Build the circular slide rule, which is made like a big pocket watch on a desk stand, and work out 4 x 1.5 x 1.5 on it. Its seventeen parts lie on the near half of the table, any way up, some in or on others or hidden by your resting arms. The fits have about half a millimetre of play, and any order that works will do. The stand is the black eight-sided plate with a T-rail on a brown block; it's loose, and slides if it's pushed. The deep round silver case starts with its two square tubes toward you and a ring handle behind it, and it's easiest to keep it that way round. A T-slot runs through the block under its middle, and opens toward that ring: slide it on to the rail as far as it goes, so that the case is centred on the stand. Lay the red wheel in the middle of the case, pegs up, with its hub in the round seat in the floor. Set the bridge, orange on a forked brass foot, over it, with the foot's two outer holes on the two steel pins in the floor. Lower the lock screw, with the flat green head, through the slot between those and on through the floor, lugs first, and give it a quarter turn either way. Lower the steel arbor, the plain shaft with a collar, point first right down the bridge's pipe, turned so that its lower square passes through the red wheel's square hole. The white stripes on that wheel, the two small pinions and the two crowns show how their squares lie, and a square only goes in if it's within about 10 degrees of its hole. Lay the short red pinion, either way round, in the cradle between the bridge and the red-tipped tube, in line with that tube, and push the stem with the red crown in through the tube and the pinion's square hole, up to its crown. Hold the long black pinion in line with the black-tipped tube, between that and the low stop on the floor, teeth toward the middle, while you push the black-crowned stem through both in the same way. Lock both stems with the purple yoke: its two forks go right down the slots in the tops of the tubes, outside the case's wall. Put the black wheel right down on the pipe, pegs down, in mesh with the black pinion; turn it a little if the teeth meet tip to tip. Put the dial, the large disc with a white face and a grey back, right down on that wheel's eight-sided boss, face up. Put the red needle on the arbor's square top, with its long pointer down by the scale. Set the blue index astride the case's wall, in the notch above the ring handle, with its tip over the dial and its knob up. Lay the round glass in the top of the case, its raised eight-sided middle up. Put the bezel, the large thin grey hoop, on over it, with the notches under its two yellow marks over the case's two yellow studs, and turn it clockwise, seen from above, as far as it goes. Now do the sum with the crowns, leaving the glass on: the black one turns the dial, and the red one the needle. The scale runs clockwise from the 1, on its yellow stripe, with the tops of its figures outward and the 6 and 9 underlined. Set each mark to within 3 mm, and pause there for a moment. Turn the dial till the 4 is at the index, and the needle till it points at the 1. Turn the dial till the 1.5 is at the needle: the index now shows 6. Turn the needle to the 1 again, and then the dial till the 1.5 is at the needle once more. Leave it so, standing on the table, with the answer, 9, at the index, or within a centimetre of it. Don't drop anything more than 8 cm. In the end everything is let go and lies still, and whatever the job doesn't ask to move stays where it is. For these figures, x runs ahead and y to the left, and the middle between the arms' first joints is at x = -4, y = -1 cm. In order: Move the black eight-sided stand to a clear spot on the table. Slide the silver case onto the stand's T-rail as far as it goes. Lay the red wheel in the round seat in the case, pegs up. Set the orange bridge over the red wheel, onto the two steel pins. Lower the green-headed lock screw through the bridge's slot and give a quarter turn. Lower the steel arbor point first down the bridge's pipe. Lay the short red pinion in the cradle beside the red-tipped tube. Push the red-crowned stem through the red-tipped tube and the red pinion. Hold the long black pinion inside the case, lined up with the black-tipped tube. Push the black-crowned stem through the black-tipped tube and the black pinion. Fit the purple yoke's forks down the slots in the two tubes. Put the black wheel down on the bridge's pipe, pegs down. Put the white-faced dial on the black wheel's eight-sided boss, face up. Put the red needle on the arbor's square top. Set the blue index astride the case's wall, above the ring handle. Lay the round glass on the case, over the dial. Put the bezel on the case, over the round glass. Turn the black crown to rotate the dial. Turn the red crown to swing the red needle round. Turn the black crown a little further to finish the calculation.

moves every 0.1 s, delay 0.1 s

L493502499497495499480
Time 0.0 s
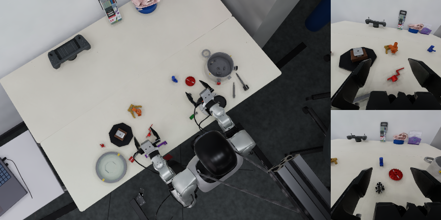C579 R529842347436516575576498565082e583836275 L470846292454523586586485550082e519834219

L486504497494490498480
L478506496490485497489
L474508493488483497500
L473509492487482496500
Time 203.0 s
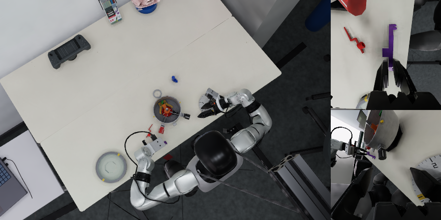C579 R538843316420555475530572562081e602816302 L479853270520597515556501417009e472800221

R518503510511491483500
R519503511511491482500e501469517
R519503511511490482500e500467516
R518503510511490483500
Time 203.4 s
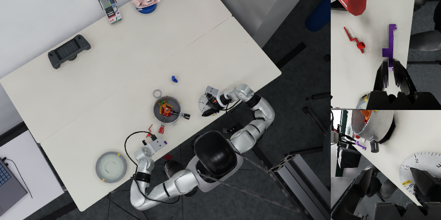C579 R545843320439575475534553577081e602806309 L479853270520597515556501417009e472800221

R516503510510490484500
R519504512512491482500
R521504513512491481500e493477510
R522503513512491481500e493477509
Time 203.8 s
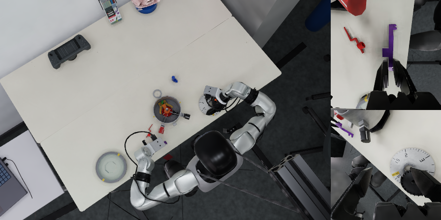C579 R549843323458588478531536588081e600798314 L479853270520597515556501417009e472800221

R522504514512491481500
R520505512511491482500
R516503511509495487500
R514502510508496489500
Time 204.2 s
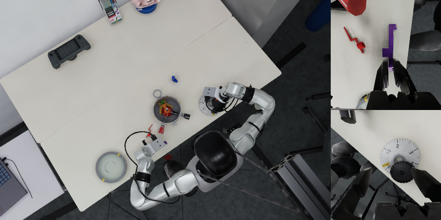C579 R556844326479597486526519595081e597793317 L479853270520597515556501417009e472800221

R512500511508496490500e496487503
R511499512509495490500e495486504
R510501508506498492500
R508502505504498493500
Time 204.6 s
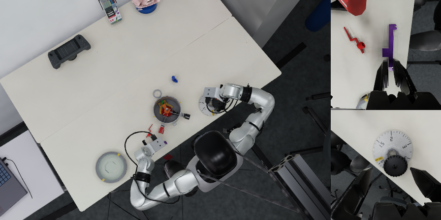C579 R559844328490599493521509597081e596790318 L479853270520597515556501417009e472800221

R507499508506498493500
R508499510507496493500
R509499511508496492500e495490502
R506498510506498495500e497490502
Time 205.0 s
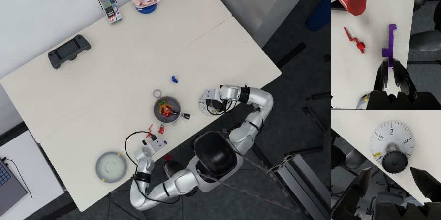C579 R562844329499600498516502599081e595789318 L479853270520597515556501417009e472800221

R503499506503500498500
R502501504
R500499506
R499498506
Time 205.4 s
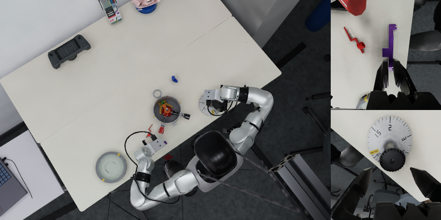C579 R563845329501600499514501599081e594787319 L479853270520597515556501417009e472800221

R499498507502502501500
R499498506
R499498505
R499498502
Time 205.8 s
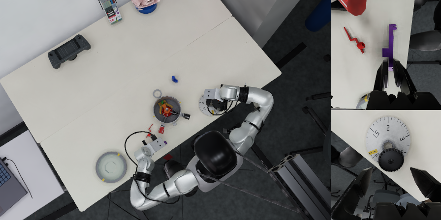C579 R563845331501600500516500599081e594787319 L479853270520597515556501417009e472800221

hold
hold
hold
hold
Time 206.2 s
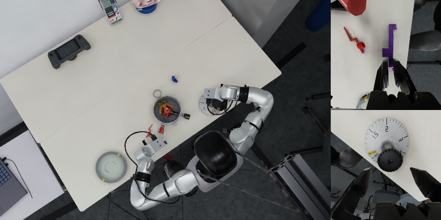C579 R562844331500600501516499599081e594787319 L479853270520597515556501417009e471799221

hold
Le496486504
Le494472508
L503502498e493464512
L506506494497499496492e496474509
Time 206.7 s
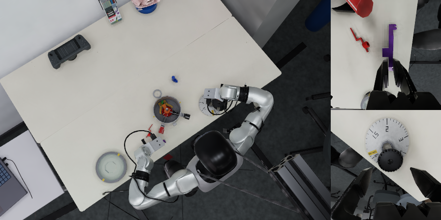C579 R562844331500600500516500599081e594787319 L478852272518597518555505416009e470794223

L504507490496498497492
L499504492498496499492
L495500498501496501492
L496499498500497501492
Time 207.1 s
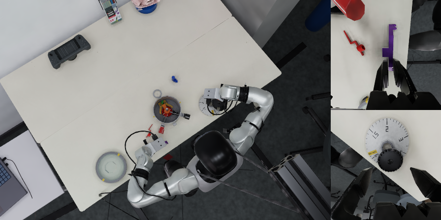C579 R562844331500600500516500599081e594787319 L480853271521597515554501416009e469790225

L496499498
L496499498
L496499499
L496499499
L496499499e499481507
L496499499e498469514
L498502494498497499492e499462519
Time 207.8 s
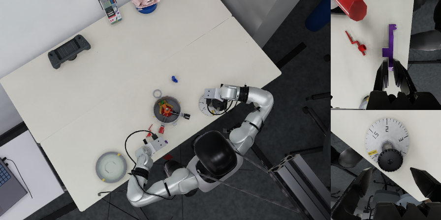C579 R562844331500600500516499599081e594787319 L479852273519597517553504416009e469788226

L501509486496495497492e501468518
L500510483495494497492
L499507486497494498492
L497501496500496500492
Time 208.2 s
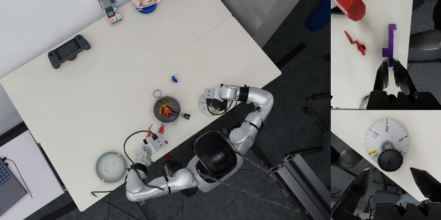C579 R562844331500600500516499599081e594787319 L480853270521597515555501416009e469779231

L496499500
L495499500
L496498501
L496498501
L496498501
L496498501501498501514
L496498500501498501510
L496498501501499502507
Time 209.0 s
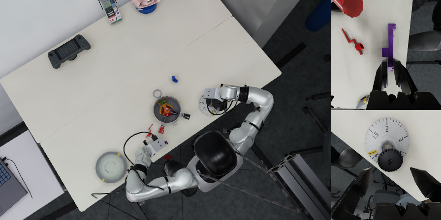C579 R562844331500600500516499599081e594787319 L480855268522597513556498417019e469779231

L494494507503499502500
L494494506502499502500
L494495504
L495496502
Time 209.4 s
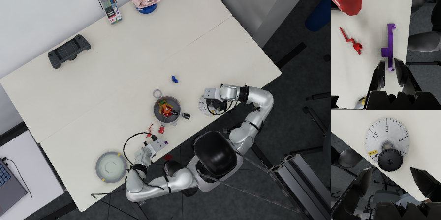C579 R562844331500600500516499599081e594787319 L480854270522596515557500418019e469778231

L496497501
L497497501505501496500
L498498501509501489500
L498498501512501485500
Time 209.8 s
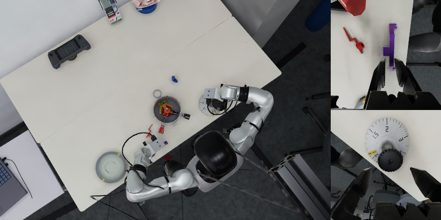C579 R562844331500600500516499599081e594787319 L479854270526594520558501419019e469778230

L500497502513502483500
L500496503513502483500
L499495503514502483500
L499495504514501483500
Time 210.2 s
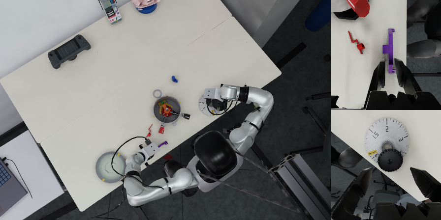C579 R562844331500600500516499599081e594787319 L479854269545583532557500418019e469781228

L499494504515500483500
L498494504510500489482
L496494504506500496482
L497495504502500500492
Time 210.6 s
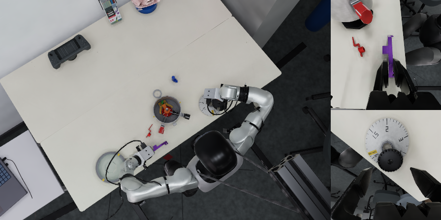C579 R562844331500600500516499599081e594787319 L480854270557571541557501418009e468785230

L498498502501500500492
L498498501501499500492
L498498501
hold
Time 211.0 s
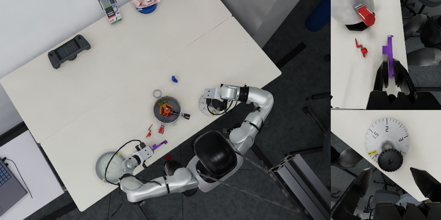C579 R562844331500600500516499599081e594787319 L479853270557571541557502418009e468785230

hold
hold
hold
L500493500
L500486500
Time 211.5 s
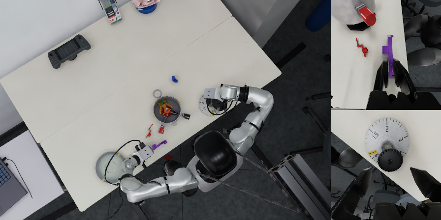C579 R562844331500600500516499599081e594787319 L479852270556571542557503418009e468784229

L510479505503504500492
L520478510506507500492
L528478516511511500492
Re499491500 L531479520514513499492
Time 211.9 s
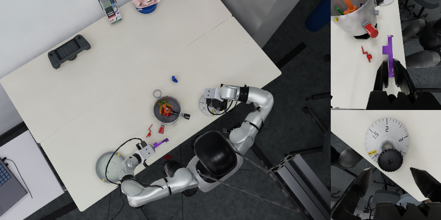C579 R562844331500600500516499599081e594786319 L483845274559568543553508416009e470781226

Re499489500 L523485516512510499492
R502502498 L521484516515509499492
R503505496 L519482518518508499492
L519480519522507498492
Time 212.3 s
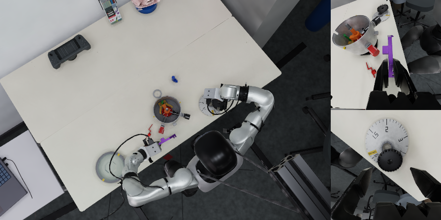C579 R563845330501600500516500599081e594785319 L490840280564560548544522413009e469781227

R499499502 L515481517523505498492
L509483514524502499492
L504484513524500500492
Re499492500 L500486510524498501492
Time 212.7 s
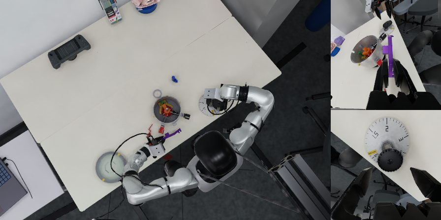C579 R562844331500600501516499599081e594784319 L494835285566544561543544421009e469783228

Re498491500 L498488509523496503492
L497490508522495505492
R503503497 L496490508522494506492
L497492507521493508492
